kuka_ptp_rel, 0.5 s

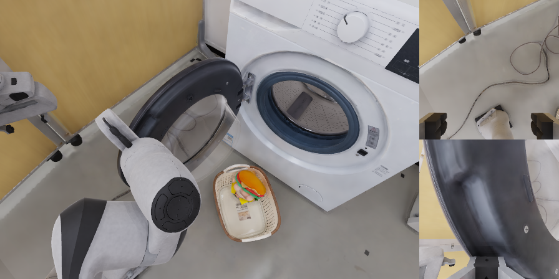R joints 19 -36 35 -123 52 138 81, 210 239 635, 23 77 -59, 6 -62 -79, 0. L joints 33 -47 22 -122 16 78 37, 87 544 568, 1 1 -100, 87 -49 1, 78. Camera 108 -63 1121, 39 31 -87, 62 -78 0

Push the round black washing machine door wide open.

R: PTP_REL {A1 -4.50, A2 13.00, A3 9.17, A4 10.27, A5 -4.41, A6 4.84, A7 3.18}
